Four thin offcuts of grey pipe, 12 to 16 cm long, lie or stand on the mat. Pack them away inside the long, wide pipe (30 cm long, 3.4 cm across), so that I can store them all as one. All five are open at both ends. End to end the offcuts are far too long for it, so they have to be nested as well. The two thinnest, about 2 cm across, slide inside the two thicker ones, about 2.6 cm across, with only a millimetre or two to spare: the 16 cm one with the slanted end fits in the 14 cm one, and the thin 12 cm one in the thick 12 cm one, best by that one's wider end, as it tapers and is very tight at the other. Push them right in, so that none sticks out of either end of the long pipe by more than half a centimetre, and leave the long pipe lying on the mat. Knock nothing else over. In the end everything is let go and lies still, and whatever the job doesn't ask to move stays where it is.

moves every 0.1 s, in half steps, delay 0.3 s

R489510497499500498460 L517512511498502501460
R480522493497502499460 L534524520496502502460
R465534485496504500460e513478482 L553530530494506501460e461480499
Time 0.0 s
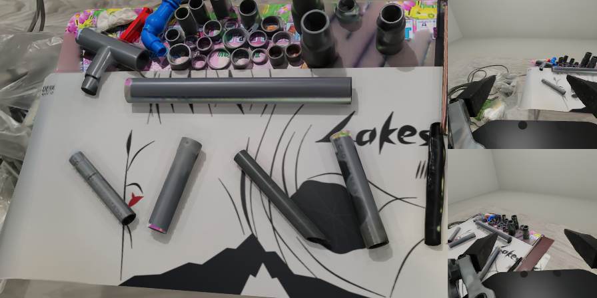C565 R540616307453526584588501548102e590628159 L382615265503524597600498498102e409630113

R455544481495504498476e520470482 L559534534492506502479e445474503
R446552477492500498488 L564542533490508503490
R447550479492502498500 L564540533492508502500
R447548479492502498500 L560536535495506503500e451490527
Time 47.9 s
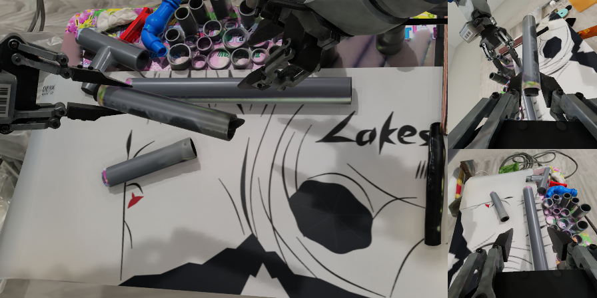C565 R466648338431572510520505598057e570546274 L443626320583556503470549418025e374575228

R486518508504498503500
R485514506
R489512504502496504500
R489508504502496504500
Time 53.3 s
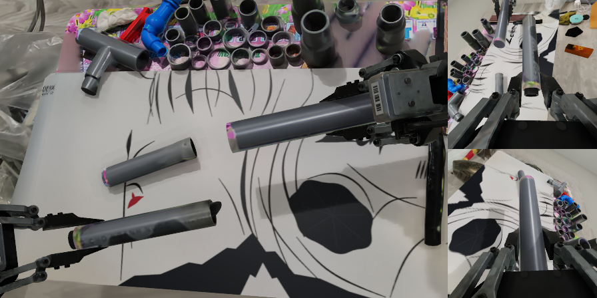C565 R490652320422560517488459591034e600555256 L433638289575562525515520403025e351573186

R532482480523486505490 L511502499495490498490e501510493
R537482480524488507490 L512502500496492500490
R519474481523488508490 L514498504497496499490
R495466487518490508490 L512498505499496498490
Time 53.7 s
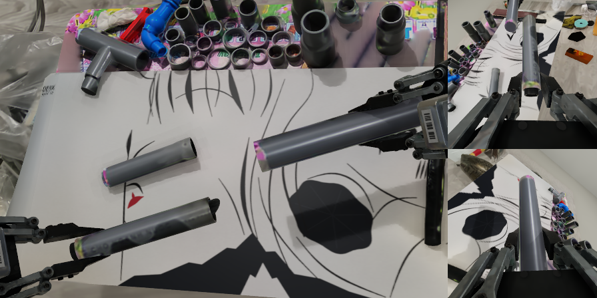C565 R498649315419556518482446583034e608557247 L434639287573563528525514404025e351573182

R484464491513494507490 L509500504
R478464494512494505490e510510485 L507500501497498499490
R484472495509496504490e508512486 L505498502
R486480496506498503490 L506498503500496500490
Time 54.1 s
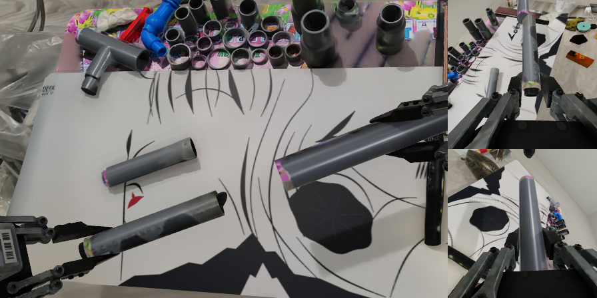C565 R501645311415550519478435573034e613560240 L436639287572563529529512405025e351574182

R488484495 L506498506
R489484497504498503490 L505498502499498498490
R490484499 L504498503
R495488503 L507498505497496499490
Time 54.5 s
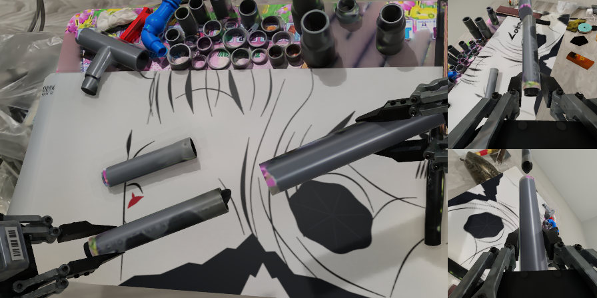C565 R498641310414547519477430568034e614561239 L437639288571563530530510405025e351574183

R496492502 L510498506497494499490
R497494504 L509498504
R497494504 L505500502
R499494503
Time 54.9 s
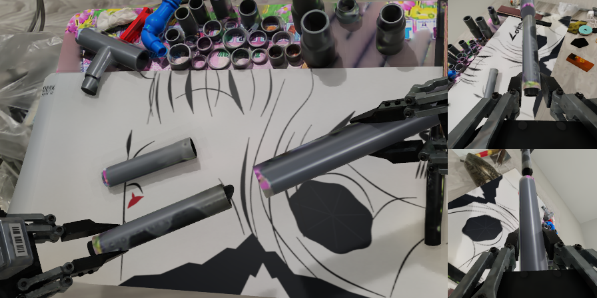C565 R497639310413546518477430567034e614561238 L438639288571563531533509406025e351574183

R499494503
R499496503
hold
hold
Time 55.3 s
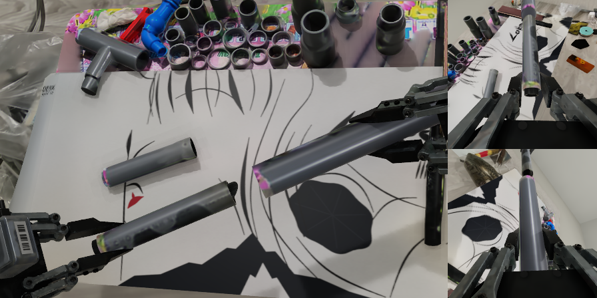C565 R497639310413546518477429567034e614561239 L439639288571563531534508406025e351574183

hold
L503500505500504500490
L504500511500510500490
L503502526500522500490
L501504538501530497490
L497506549501534497490
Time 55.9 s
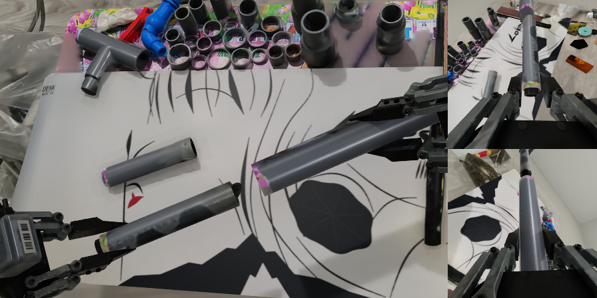C565 R496639310413546519477429567034e614561238 L440639288572563529531508405025e352575186

L494510551502534499490
L495508553502532499490
L495508549502532499490
L493506541502522499490
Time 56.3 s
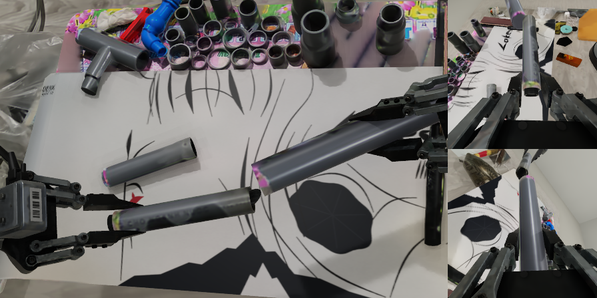C565 R497639310413546519477429567034e614561238 L443639294579561511507508401025e357577201

L490504533500512500490
L495500521
L506500515
L506498511
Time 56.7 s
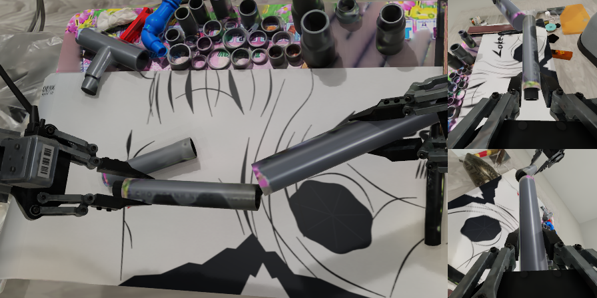C565 R497639310413546519477429567034e614561238 L444641301580560494486509401025e366578218

L505498509e504482507
L503498505501494502490e494476497
L497502499502492504490
L497500481499482503490
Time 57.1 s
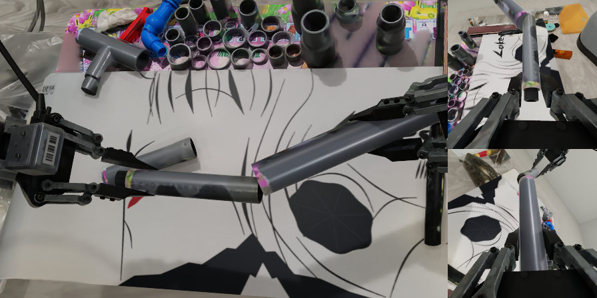C565 R497639310413546519477429567034e614561238 L446641303580560493485509402025e368578221

L498500471497472504490
L500498463500468504490
L507498462500468504490
L509496463499472503490
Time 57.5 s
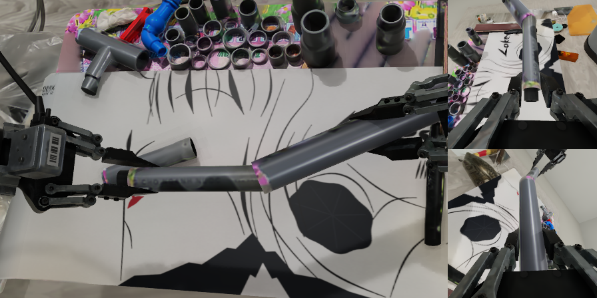C565 R497639310413546519477429567034e614561238 L446640303579561502496508400025e364575216

L511496466499476503490
L511498474499482503490
L511498478499486503490
L510498481500486500490
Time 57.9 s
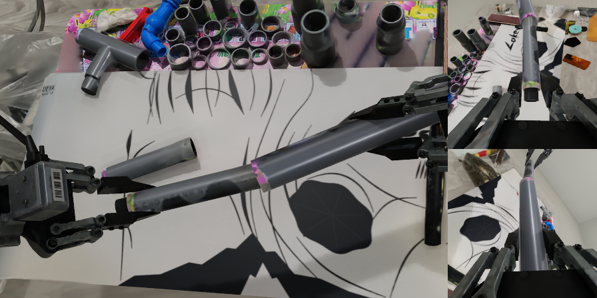C565 R497639310413546519477429567034e614561238 L446640297575563520519508402025e356574201

L508498482500486500490
L509500484498488501490
L510498490499492503490
L511498494
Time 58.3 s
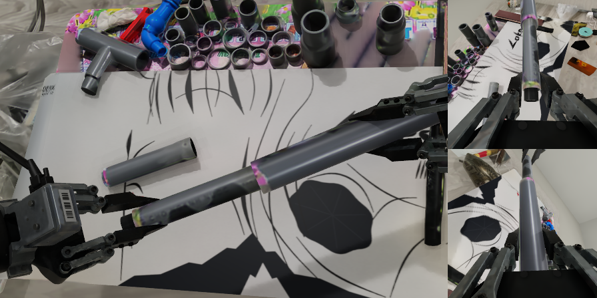C565 R496639310413546519477429567034e614561238 L448639294571564529531508405025e353573194

L507498496
hold
hold
hold
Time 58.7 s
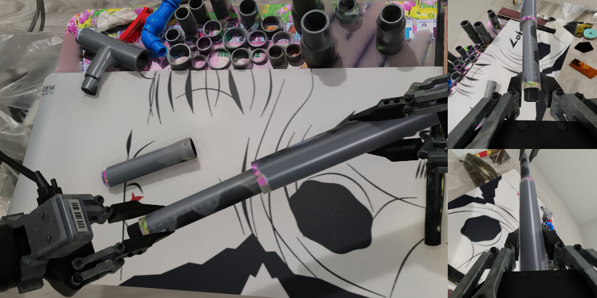C565 R497639310413546519477429567034e614561238 L450639292569565532535508407025e353573192

L516500505
L531500510
L548500517
L556502519
L560502522
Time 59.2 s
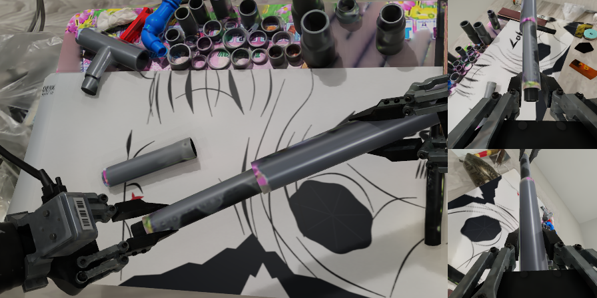C565 R497639310413546519477429567034e614561238 L452639293569565532535508407025e353573193

L558502523
L548502521
L539502517e516516530
L516504509500498500514e507510512
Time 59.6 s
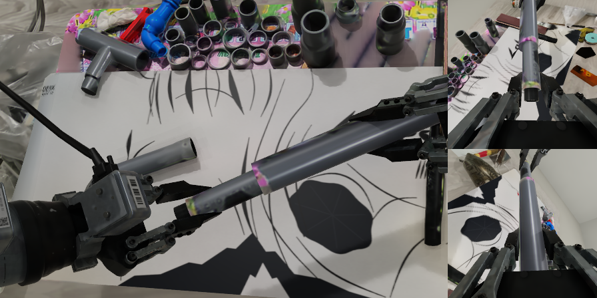C565 R497639310413546519477429567034e614561238 L463639297569565532535509407025e357575202

L502502504500498500513
L478504494496498509511
L461502487493498517500
L452498487494498522500
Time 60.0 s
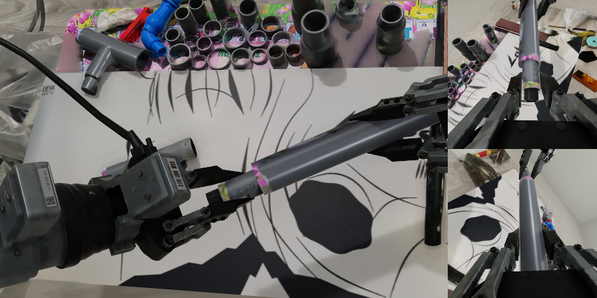C565 R497639310413546519477429567034e614561238 L470639299569565532535508407029e359576208

L451500486492498523500
L451500486492496523500e497446499
L450500484494496522500e500440500
L467508493497498515471
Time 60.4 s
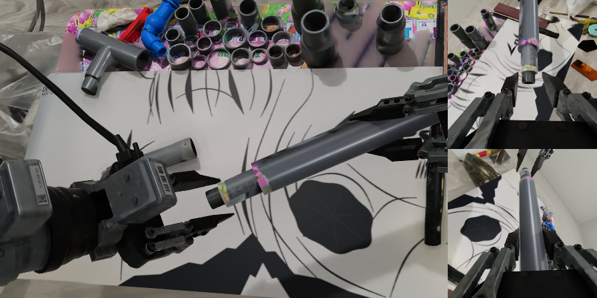C565 R497639310413546519477429567034e614561238 L463640297561574529535508407036e359572207

L486518499498500505471
L522518511498500501480
L546510522e529484548
L565502526e537476559
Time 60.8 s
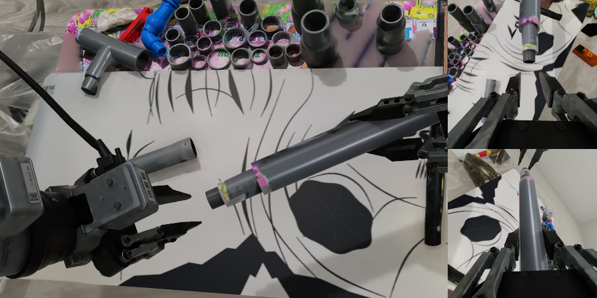C565 R497639310413546519477429567034e614561238 L456640294551581527536509407019e359564208

L556500531
L540502524
L527502520
L512502514e518466520
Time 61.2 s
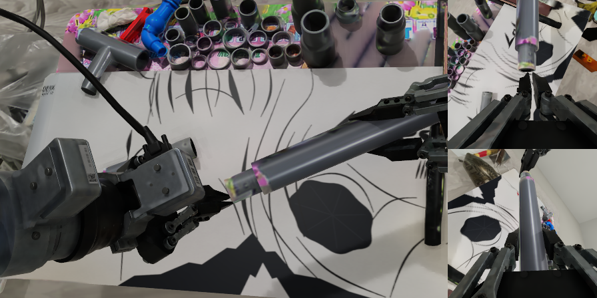C565 R497639310413546519477429567034e614561238 L467642297552581526536508407006e364562216

L508502510e518454515
L487494505
L478486501
L461474492e486456471
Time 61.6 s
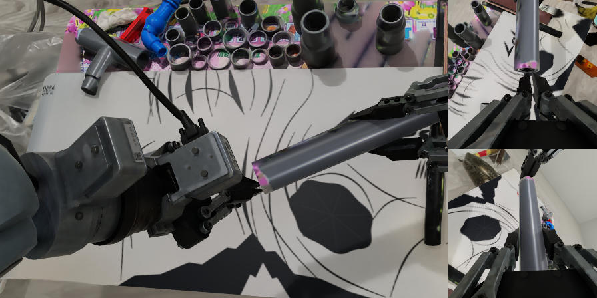C565 R497639310413546519477429567034e614561238 L473642300552581526536507407005e368559221

L451466486e482446459
L454468491502500504539
L468478492501500502539
L484492495500500500529
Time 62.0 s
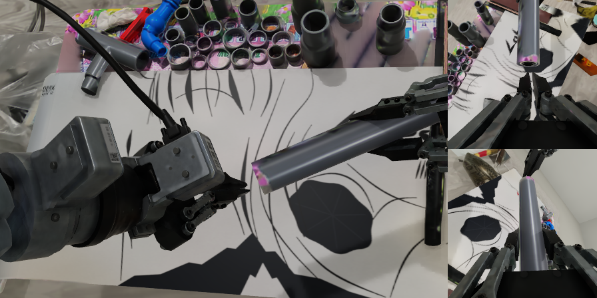C565 R497639310413546519477429567034e614561238 L469638299552581526536508407005e367552219

L491498500500498500510e502484495
L496502500e504484500
L496502502
L496502502
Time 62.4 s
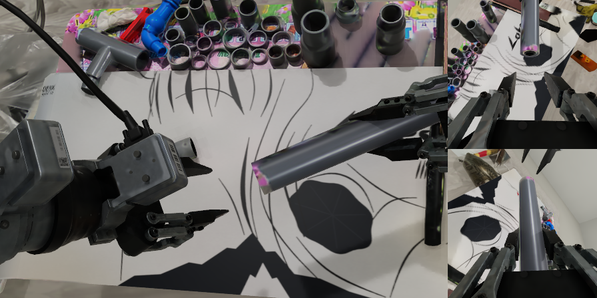C565 R497639310413546519477429567034e614561238 L464634297551582527536508407043e365548214

hold
hold
L485506506502500499506
L472514511502500499506
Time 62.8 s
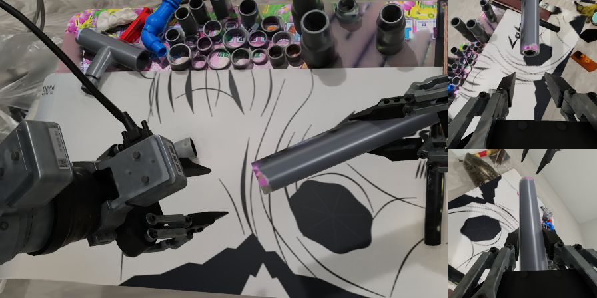C565 R497639310413546519477429567034e614561238 L464634297551582527536508407044e365546214

L451526518499500498505
L440532524498500496500e493504492
L439530526e493506492
L437530526499498498500
L437530526499500494500
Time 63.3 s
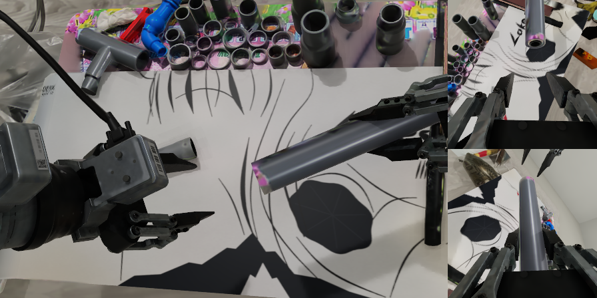C565 R497639310413546519477429567034e614561238 L458637299553581526534508406050e364547213

L434534525
L434534525500500496500
L437534526
L445530521499498498500
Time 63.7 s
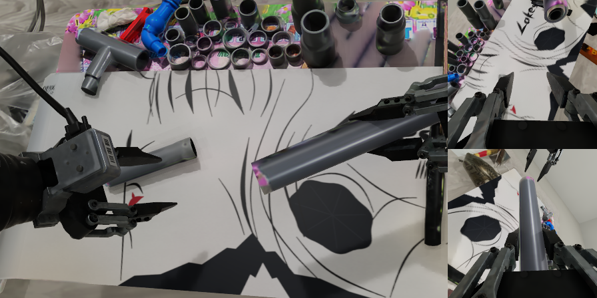C565 R497639310413546519477429567034e614561238 L447643304555579526534507406050e363550212

L452524520500498496500e495530498
L452524520499500494500e493536499
L445526521499500494500
L452522521501500493500
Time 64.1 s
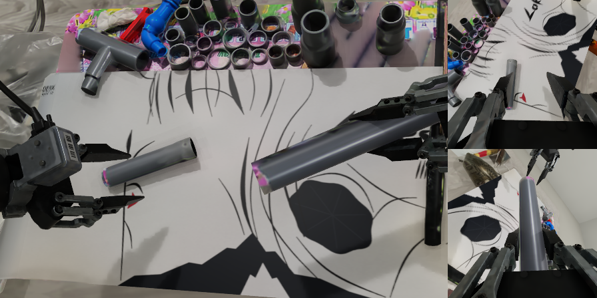C565 R497639310413546519477429567034e614561238 L437648308558578525533506406050e362554212

L460518519501500493500
L465516515499500494500
L471512514499502494500
L474512514502502495500
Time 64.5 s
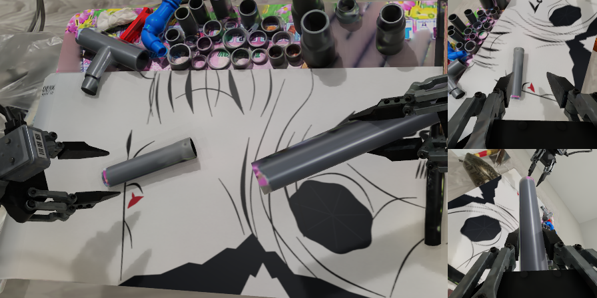C565 R497639310413546519477429567034e614561238 L428653311562575524532504405050e362559212

L477510512502500495500
L480508509499500494500
L484506509499502494500
L484506509501502493500
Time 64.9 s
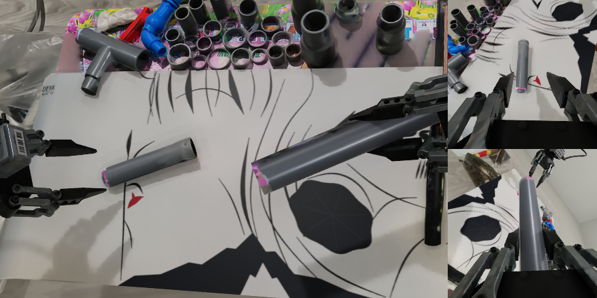C565 R497639310413546519477429567034e614561238 L423655313566572523530503405050e363563214

L486506508501500493500
L486508508499500494500
L489506506499502494500
L488504507502502495500
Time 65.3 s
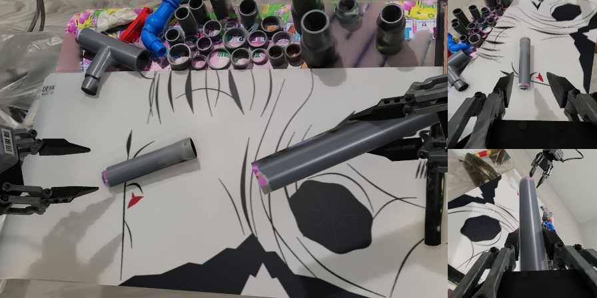C565 R497639310413546519477429567034e614561238 L420657314569569522528501404050e364566216

L486504508502500495500
L488504507499500494500
L492504507
L492504507501500497500
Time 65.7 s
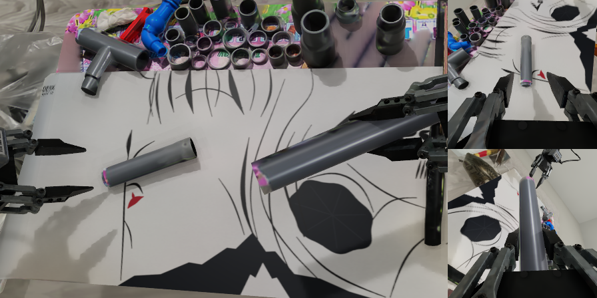C565 R497639310413546519477429567034e614561238 L418658315573566520527500404050e365569218

L497500504e500514500
hold
hold
hold
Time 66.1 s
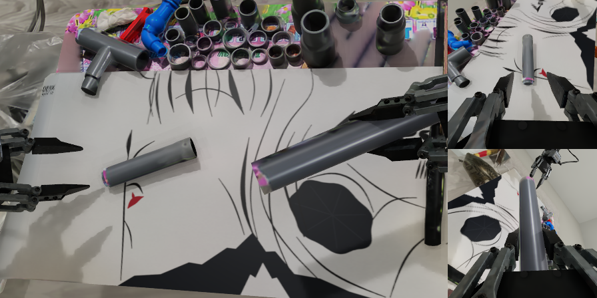C565 R497639310413546519477429567034e614561238 L416659315574564520526499403050e366571219

L496500500
hold
hold
hold
hold
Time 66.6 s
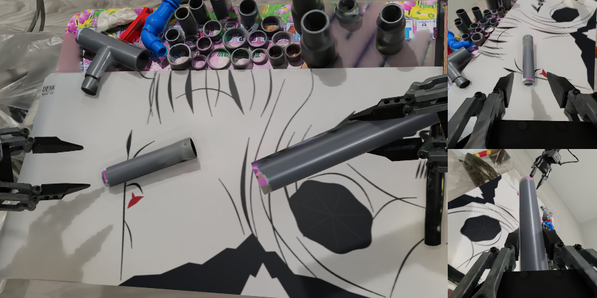C565 R497639310413546519477429567034e614561238 L416658316575564520526499403050e366572219

L508514502
L516528505
L528548505
L533558507
L528554505
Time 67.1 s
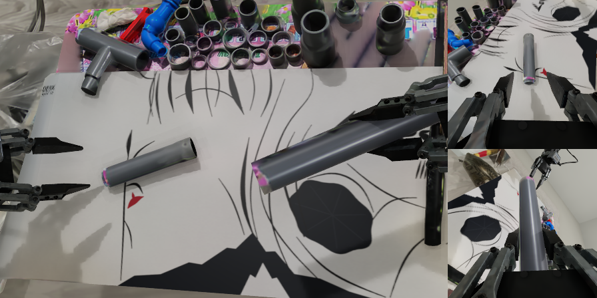C565 R497639310413546519477429567034e614561238 L417660316574564520527499404050e366573219

L521544505
L511530503500502500460
L508522502500502500460
L504512503500500500460
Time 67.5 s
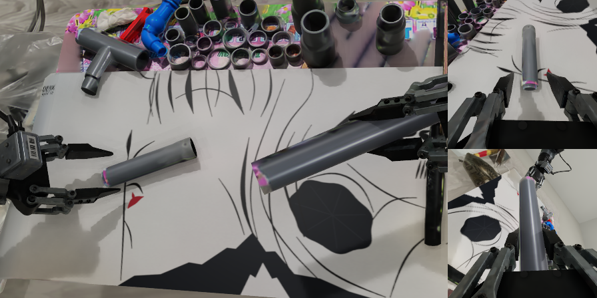C565 R497639310413546519477429567034e614561238 L422670317575563520526499404050e370578223

L503506501500500500475
L502480499500500500475
L502456499501500502475
L511428483
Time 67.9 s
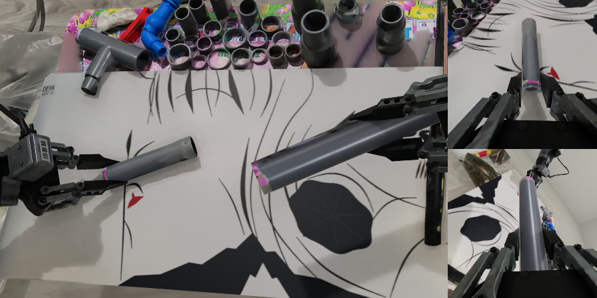C565 R497639310413546519477429567034e614561238 L423673318575563520526499403025e371580224

L521414463e451460440
L536420432502502499490e441464418
L548424421504500498490
L555430408504502500490
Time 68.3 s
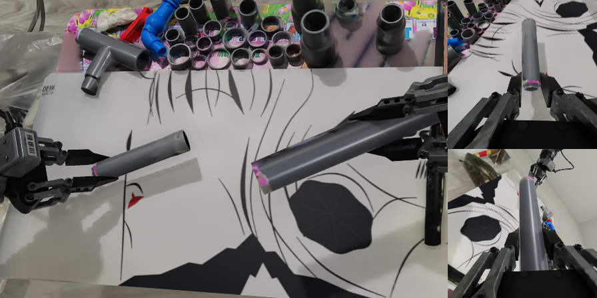C565 R497639310413546519477429567034e614561238 L423664315574564520527499404025e366575219

L553432405504502500490
L547444415503500501490
L545454428e477498428
L537468448e486506449
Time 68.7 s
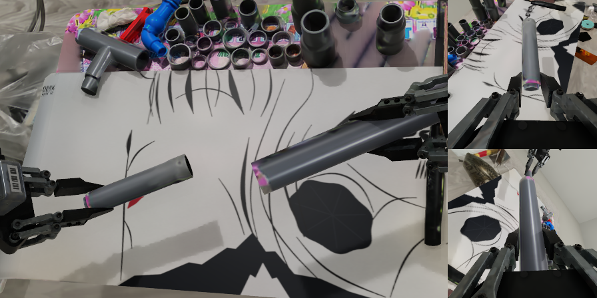C565 R497639310413546519477429567034e614561238 L429650300573564523530501404025e356568202

L534490470504498500490
L534512484506494503490
L544496489505494504490
L552472499504494503490
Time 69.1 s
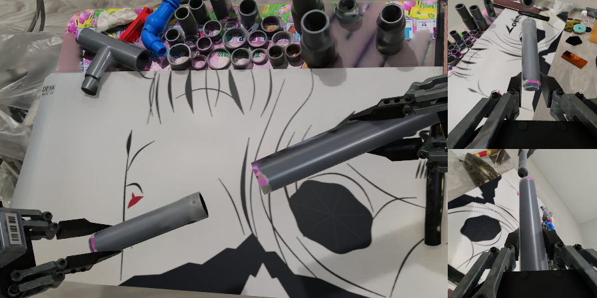C565 R497639310413546519477429567034e614561238 L435643289572565525531503405025e352566189

L549456510505496502490
L542458509
L525474504
L513488502
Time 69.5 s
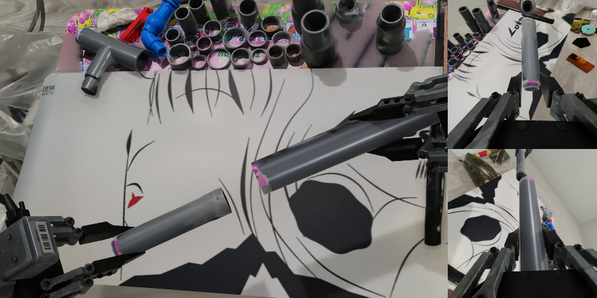C565 R497639310413546519477429567034e614561238 L442642288568566531537506407025e351566187

L504496500
L504496500
L504496500
L504496500
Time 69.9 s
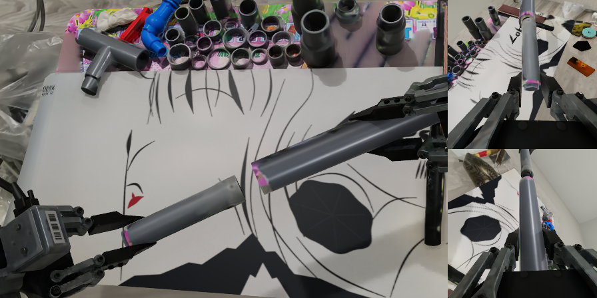C565 R497639310413546519477429567034e614561238 L446638289568566532537507407025e352565189

L504498500
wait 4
L501500506502506499490
L502502512502514499490
L496508525501524497490
L493512533500532496490
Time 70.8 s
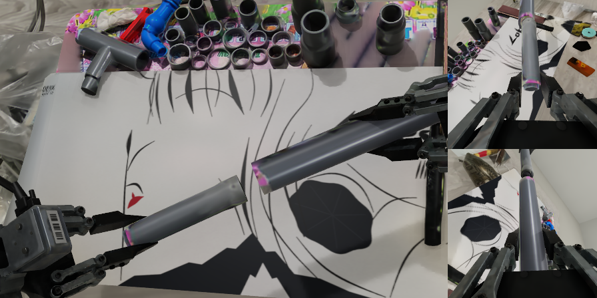C565 R497639310413546519477429567034e614561238 L446637289569565531535507407025e352565190

L487516543500534496490
L486516546500532496490
L485516547501532497490
L486514546501532497490e552532588
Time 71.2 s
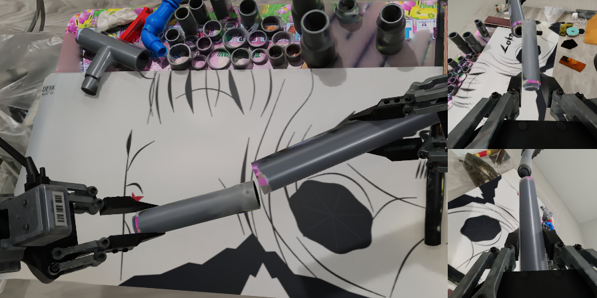C565 R497639310413546519477429567034e614561238 L449637292576562516515507401025e356566201

L489512538501524497490e546528568
L488510532501516497490
L495508521499506498490
L505504518
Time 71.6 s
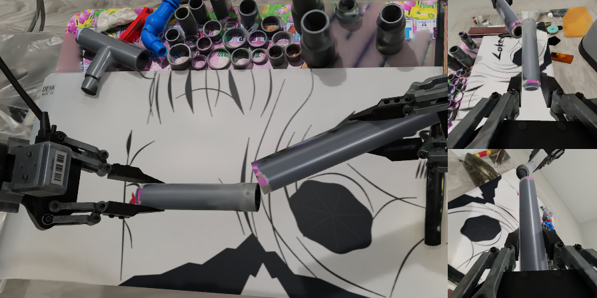C565 R497639310413546519477429567034e614561238 L449639299580560496489508401025e365569217

L505504509
L506502506
L502502504500496500490
L503502501498492501490e492482490
